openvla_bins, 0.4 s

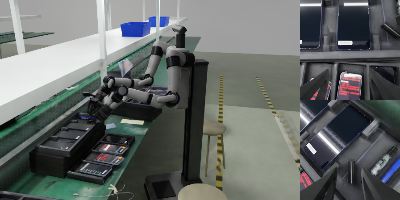R -385 83 1743, -49 86 -11, -50 -18 85, 37. L -314 124 1629, -61 68 41, 24 -33 91, 59. Base. Camera 883, 0 -94 -34

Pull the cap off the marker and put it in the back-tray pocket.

147 103 146 131 131 129 171 128 128 128 128 128 128 169 128 128 128
